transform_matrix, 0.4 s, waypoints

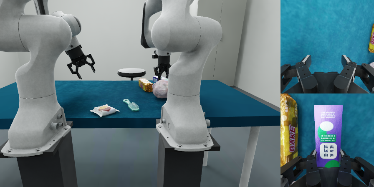R 548 -278 63, 0 -2 -100, 35 -94 2, 43. L 415 177 129, 14 -37 -92, 27 -88 40, 70. Camera -626 -64 339, 95 -5 -30, -5 -100 0
right matrix: 0.939 0.345 -0.004 0.548 0.345 -0.938 -0.024 -0.278 -0.012 0.021 -1.000 0.063; gripper: 0.043
left matrix: 0.953 0.271 0.135 0.415 0.302 -0.877 -0.373 0.177 0.017 0.396 -0.918 0.129; gripper: 0.070

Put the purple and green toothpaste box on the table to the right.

right matrix: 0.936 0.353 0.004 0.553 0.353 -0.936 0.003 -0.278 0.005 -0.002 -1.000 0.037; gripper: 0.003
left matrix: 0.953 0.285 0.103 0.442 0.302 -0.909 -0.286 0.109 0.012 0.303 -0.953 0.128
